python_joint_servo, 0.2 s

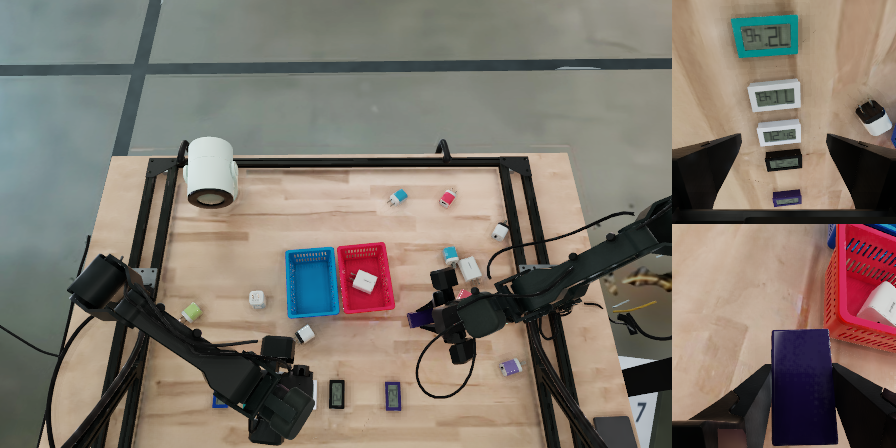R joints 22 65 19 -1 17 -5, -52 -182 75, 5 71 -70, 93 22 30, 30. L joints -32 114 83 -51 -9 -26, -195 107 74, 5 -21 -98, 99 -9 7, 78. Camera -273 -5 1031, 42 1 -91, 0 -100 -1
right.servo_j([0.378, 1.137, 0.332, -0.026, 0.305, -0.095])
right.gripper.move(0.030)
left.servo_j([-0.560, 1.985, 1.453, -0.884, -0.151, -0.460])
left.gripper.move(0.078)

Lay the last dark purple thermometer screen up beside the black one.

right.servo_j([0.441, 1.124, 0.316, 0.037, 0.390, -0.229])
right.gripper.move(0.019)
left.servo_j([-0.571, 1.930, 1.389, -0.793, -0.223, -0.412])
left.gripper.move(0.080)
